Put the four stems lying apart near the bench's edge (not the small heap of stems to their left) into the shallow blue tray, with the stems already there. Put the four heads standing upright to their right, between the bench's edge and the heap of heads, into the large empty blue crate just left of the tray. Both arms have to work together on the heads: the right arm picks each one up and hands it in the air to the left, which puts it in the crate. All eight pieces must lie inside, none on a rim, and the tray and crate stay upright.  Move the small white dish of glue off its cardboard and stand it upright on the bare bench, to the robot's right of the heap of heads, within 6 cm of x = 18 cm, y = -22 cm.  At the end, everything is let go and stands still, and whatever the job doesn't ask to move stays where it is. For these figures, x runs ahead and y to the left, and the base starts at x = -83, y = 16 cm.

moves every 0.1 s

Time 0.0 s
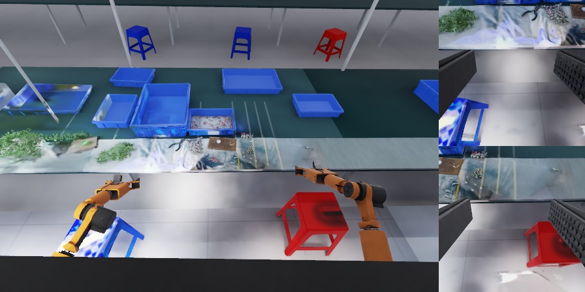C548 R601693388501567574600501498073e602650250 L404704379502566575600499498072e396652239 E500548

B505501498
R497502498 B510502499
R497502498 B515502500
R497502499 B518503500
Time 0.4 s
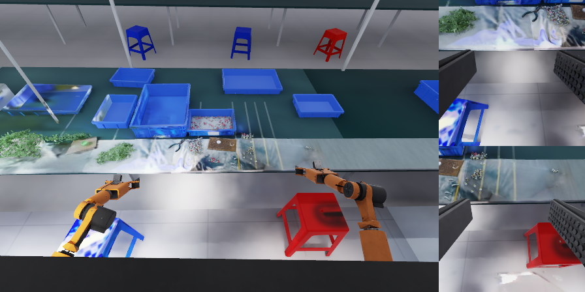C548 R601693389501567574600501498073e602650250 L404704379502566575600499498072e396652240 E500548

R498502499 B519504500
R498502498 B520504500
R498501499 B520504500
B520504500
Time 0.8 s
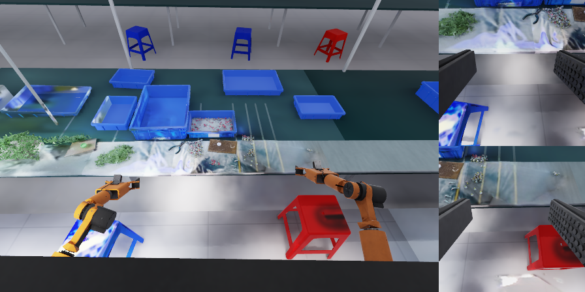C548 R602694393499567574600501500073e606650254 L406704380501566575600499500072e400653240 E500548

B520504500
B520504500
B520504500
B520504500
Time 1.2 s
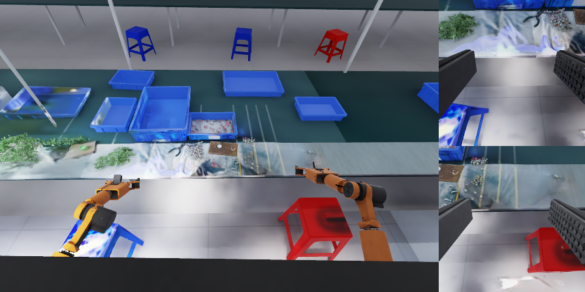C548 R597689387500567574600501499073e600645249 L401699376501566575600499499072e393648236 E500548

B519504500
B519504500
B519504500
B520504500
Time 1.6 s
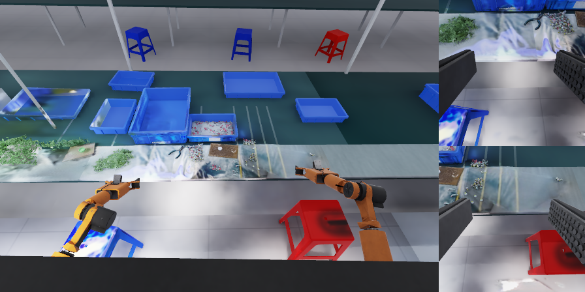C548 R601693393500567574600501499073e603649255 L404703382501566575600499499072e397652242 E500548

B520504500
B520504500
B520504500
B520504500
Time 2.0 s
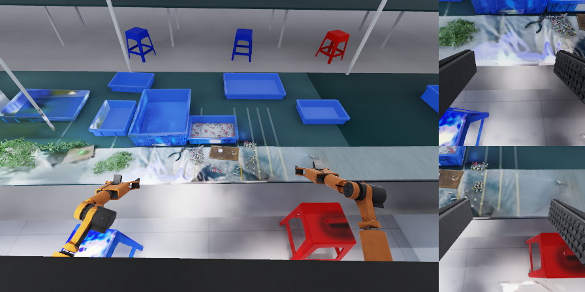C548 R600687393500567574600501500073e603644255 L404698382501566575600499499072e397646242 E500548

B520504500
B520504500
B520504500
B519504500
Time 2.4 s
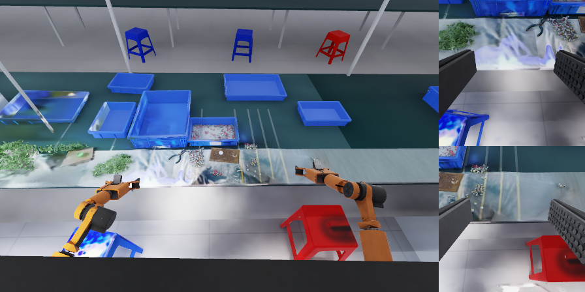C548 R602692393500567574600501499073e605649255 L406703382501566575600499499072e399651242 E500548

B519504500
B519504500
B520504500
B520504500
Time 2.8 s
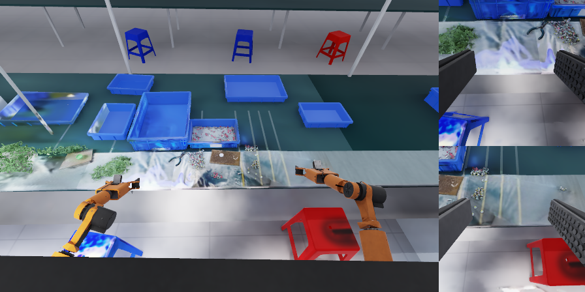C548 R602692394499567574600501501073e607649255 L406703380500566575600499500072e401651240 E500548

B520504500
B520504500
B520504500
B520504500
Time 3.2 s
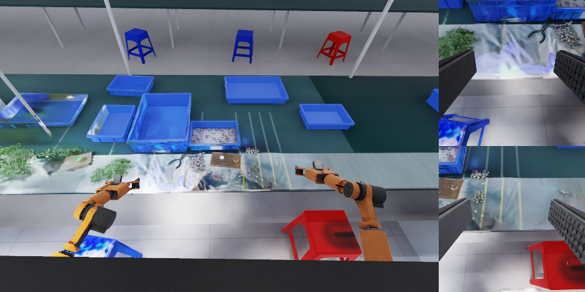C548 R595691391500567574600501499073e598648253 L399702380501566575600499499072e391650240 E500548

B520504500
B519504500
B519504500
B519504500
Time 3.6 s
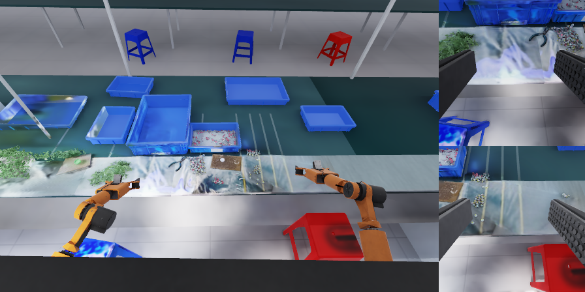C548 R601693392500567574600501500073e604650254 L405704381501566575600499499072e398652241 E500548

B520504500
B520504500
B520504500
B520505500
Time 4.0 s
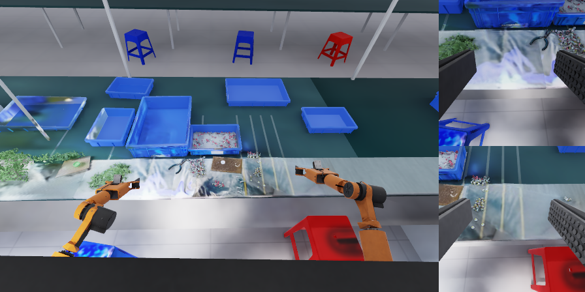C548 R605689399499567574600501500073e608646260 L409700386501566575600499500072e402648246 E500548

B520505500
B520504500
B520504500
B520504500
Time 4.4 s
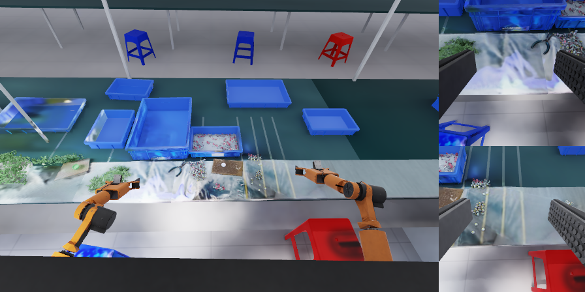C548 R598690394500567574600501500073e601647256 L402701382501566575600499500072e395649242 E500548

B519504500
B519504500
B519504500
B520504500
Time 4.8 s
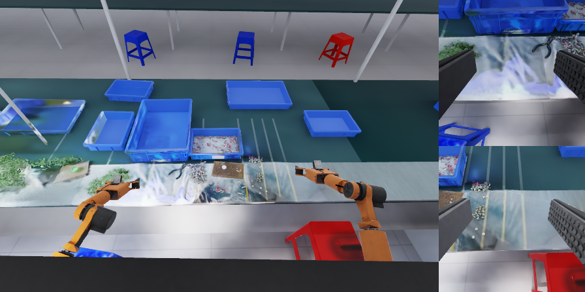C548 R603690390500567574600501499073e604647252 L406701380502566575600499499072e398649240 E500548

B520504500
B520504500
B520504500
B520504500
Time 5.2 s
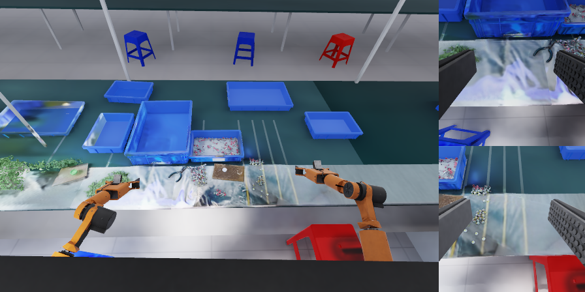C548 R600691391500567574600501499073e602648253 L403702380501566575600499499072e396650241 E500548

B520504500
B520504500
B519504500
B519504500
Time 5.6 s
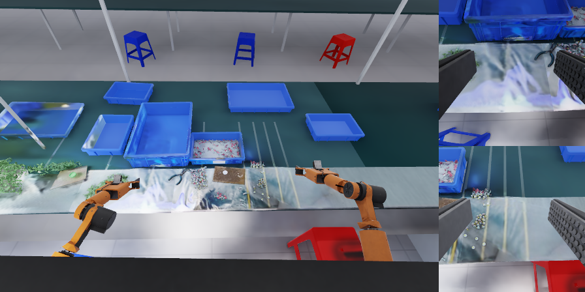C548 R600690395500567574600501500073e603646256 L403700382501566575600499500072e397649243 E500548

B519504500
B520504499
B520504500
B520504500
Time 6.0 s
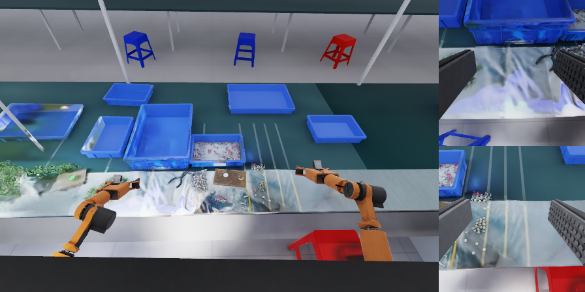C548 R599693390500567574600501499073e601649252 L403703379501566575600499499072e395652240 E500548

B520504500
B520504500
B520504500
B520504500
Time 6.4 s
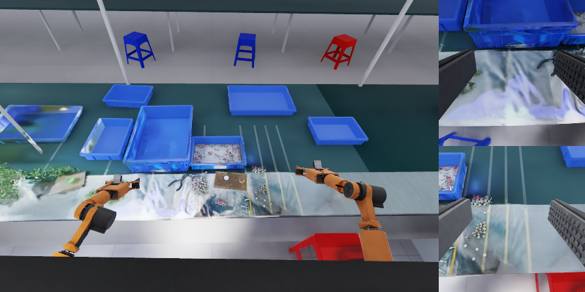C548 R599692393500567574600501500073e603648254 L403702380501566575600499500072e397651241 E500548

B520504500
B519504500
B519504500
B519504500
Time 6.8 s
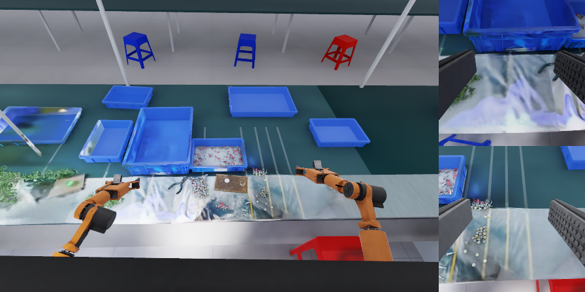C548 R600689393500567574600501499073e602645255 L403699382501566575600499499072e396648242 E500548

B520504500
B520505500
B520505500
B520504500
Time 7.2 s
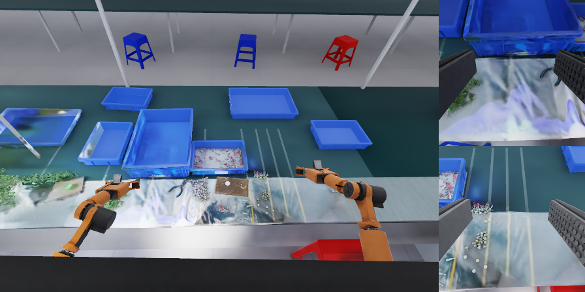C548 R602694395500567574600501500073e605651257 L406705384501566575600499500072e399653244 E500548

B520504500
B520504500
B520504500
B520504500
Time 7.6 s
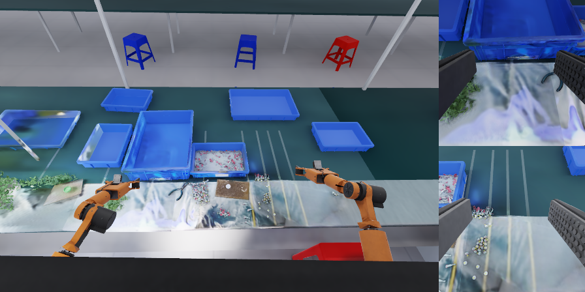C548 R601689393500567574600501499073e604645255 L405699382501566575600499499072e397648242 E500548

B519504500
B519504500
B519504500
B520504500
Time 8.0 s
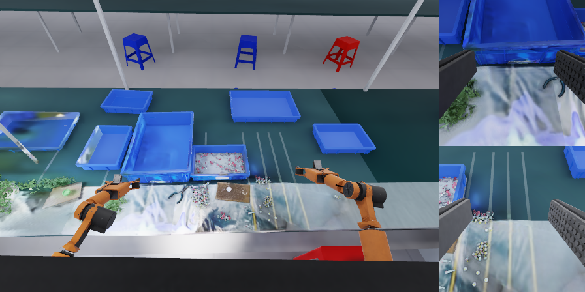C548 R602692395499567574600501501073e606649257 L406703381500566575600499501072e400651241 E500548

B520504500
B520504500
B520504500
B520504500
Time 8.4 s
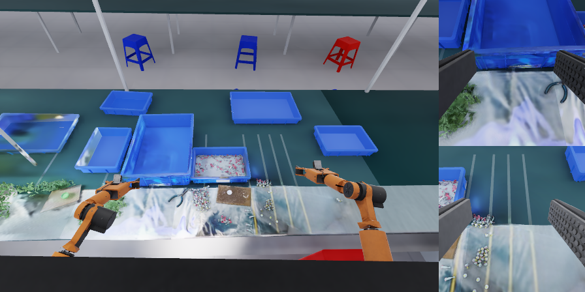C549 R596696389501567574600501497073e596652251 L400706382503566575600499497072e390655242 E500548

B520504500
B520504500
B519504500
B519504500
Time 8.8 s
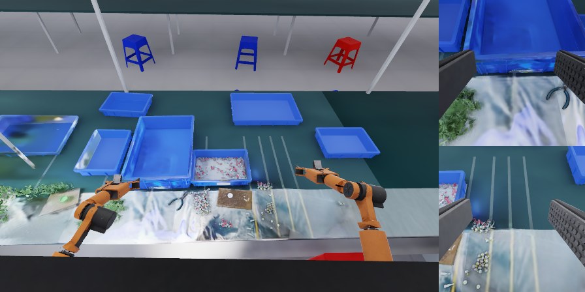C548 R599690394500567574600501499073e602647255 L403701383501566575600499499072e395649243 E500548

B519504500
B520504500
B520504500
B520504500
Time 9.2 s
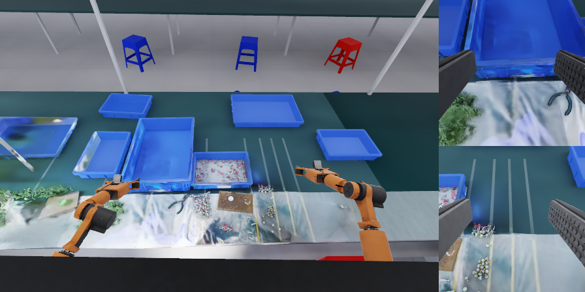C548 R600693391500567574600501499073e603650253 L403704380501566575600499499072e396652240 E500548

B520504500
B520504500
B520504500
B520504500
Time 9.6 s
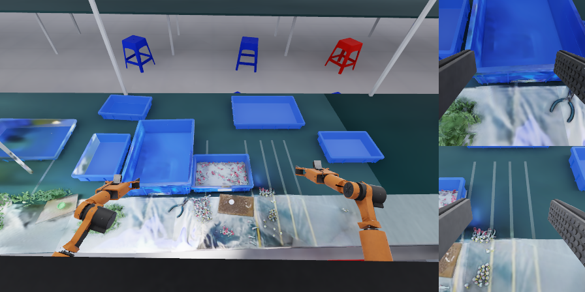C548 R601692391499567574600501500073e605649252 L405703378501566575600499500072e399651238 E500548

B519505500
B519505500
B519504500
B520504500
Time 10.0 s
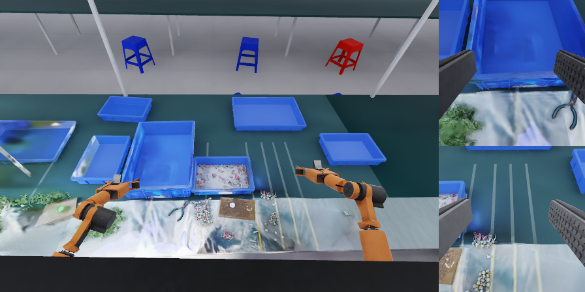C548 R599691392499567574600501500073e602647254 L403701380501566575600499500072e396650240 E500548

B520504500
B520504500
B520504500
B520504500
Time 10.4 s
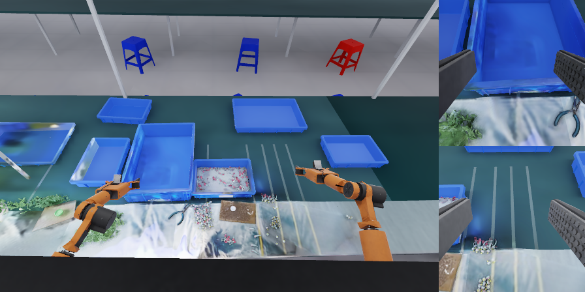C548 R602690393500567574600501500073e605646255 L405700381501566575600499499072e398649242 E500548

B520504500
B520504500
B520504500
B519504500
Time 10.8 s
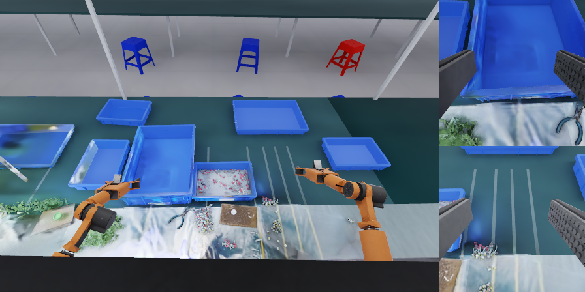C548 R599692393500567574600501500073e602649254 L403703381501566575600499499072e396651241 E500548

B519504500
B519504500
B520504500
B520504500
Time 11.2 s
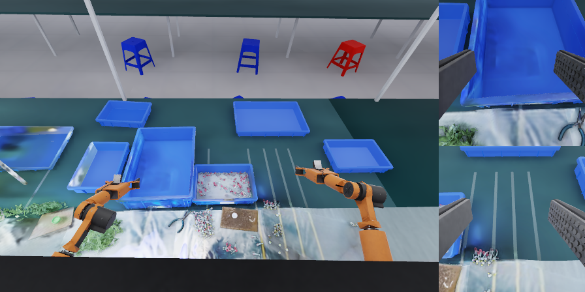C548 R597691398498567574600501501073e602647259 L401701382500566575600499501072e396650242 E500548

B520504500
B520504500
B520504500
B520504500
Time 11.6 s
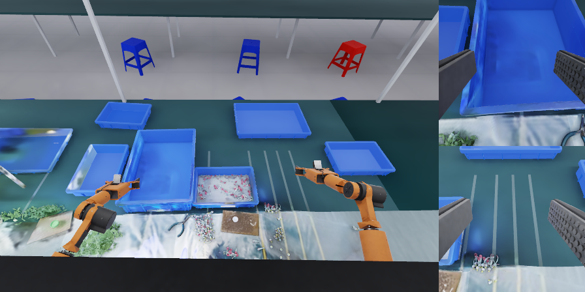C548 R600692396500567574600501500073e604649258 L404703384501566575600499500072e397651244 E500548

B520504500
B520504500
B519504500
B519504500
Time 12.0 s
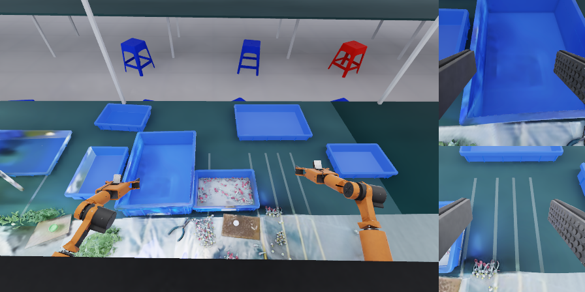C548 R601695392500567574600501499073e603652253 L405706381501566575600499499072e397654241 E500548

B519504500
B520504500
B520504500
B520504500
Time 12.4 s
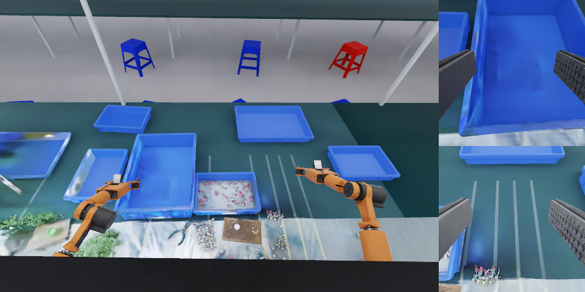C548 R598689396499567574600501500073e602645257 L402699383501566575600499500072e396648243 E500548

B520504500
B520504500
B520505500
B520505500
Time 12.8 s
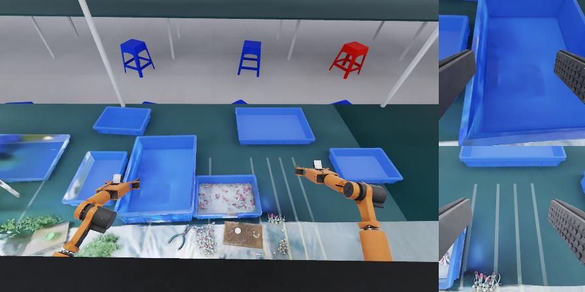C548 R600690393499567574600501501073e605647255 L404701379500566575600499501072e399649239 E500548

B519504500
B519504500
B519504500
B520504500
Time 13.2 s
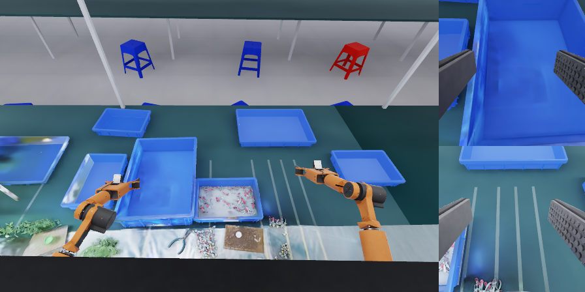C548 R598692392500567574600501499073e600648254 L401702381501566575600499499072e394651241 E500548

B520504500
B520504500
B520504500
B520504500
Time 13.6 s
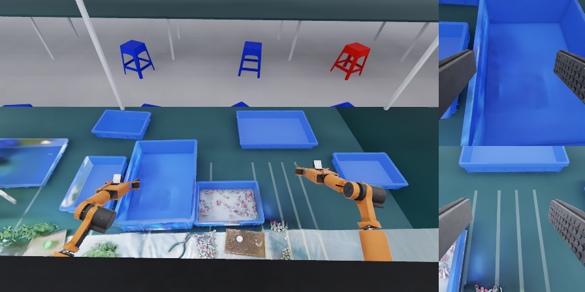C548 R601692393499567574600501501073e606649255 L405703379500566575600499501072e400651239 E500548

B520504500
B520504500
B519504500
B519504500
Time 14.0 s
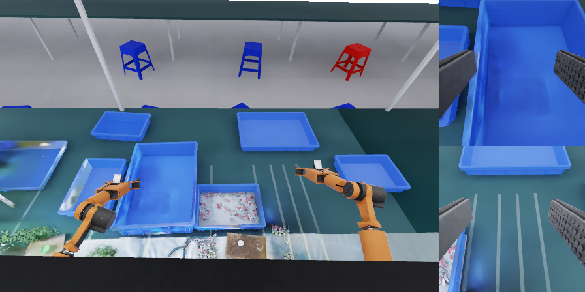C548 R602695398499567574600501501073e607652259 L406706384500566575600499501072e400654244 E500548

B519504500
B520504500
B520504500
B520504500
